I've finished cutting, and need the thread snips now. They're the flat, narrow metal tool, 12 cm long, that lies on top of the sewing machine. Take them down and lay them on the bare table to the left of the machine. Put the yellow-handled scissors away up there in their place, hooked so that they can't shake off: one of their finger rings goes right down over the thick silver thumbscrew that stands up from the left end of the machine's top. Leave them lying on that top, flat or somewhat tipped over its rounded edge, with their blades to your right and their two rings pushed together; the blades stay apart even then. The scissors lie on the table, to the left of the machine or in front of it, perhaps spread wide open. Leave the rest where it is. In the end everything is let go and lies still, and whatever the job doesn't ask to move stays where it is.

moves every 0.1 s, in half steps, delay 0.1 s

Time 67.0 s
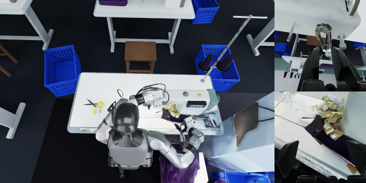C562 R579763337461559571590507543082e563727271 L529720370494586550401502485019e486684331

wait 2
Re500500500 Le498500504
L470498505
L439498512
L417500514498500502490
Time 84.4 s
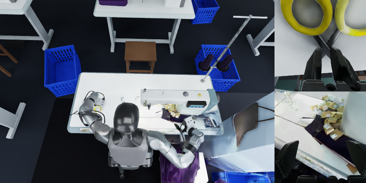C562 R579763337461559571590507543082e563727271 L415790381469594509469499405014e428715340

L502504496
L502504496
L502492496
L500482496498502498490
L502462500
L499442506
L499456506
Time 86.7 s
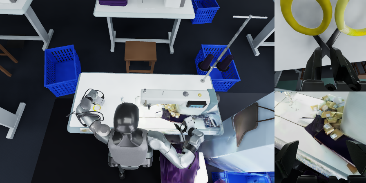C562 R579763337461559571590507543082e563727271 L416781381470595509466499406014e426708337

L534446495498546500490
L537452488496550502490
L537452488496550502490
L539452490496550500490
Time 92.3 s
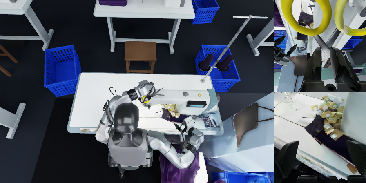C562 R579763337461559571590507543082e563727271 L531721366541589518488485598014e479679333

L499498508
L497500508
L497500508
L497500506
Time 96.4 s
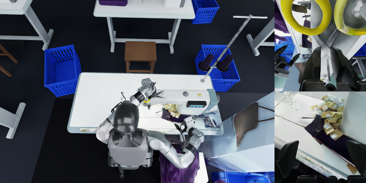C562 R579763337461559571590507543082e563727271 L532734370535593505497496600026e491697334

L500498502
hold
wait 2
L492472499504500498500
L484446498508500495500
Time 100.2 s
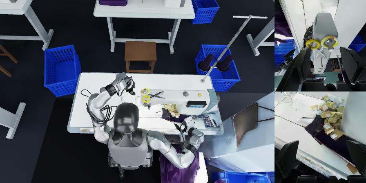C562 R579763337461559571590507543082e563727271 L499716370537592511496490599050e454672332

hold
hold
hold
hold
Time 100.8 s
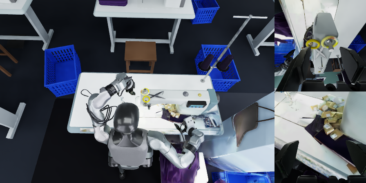C562 R579763337461559571590507543082e563727271 L499716370537592511496490599050e454672332

done
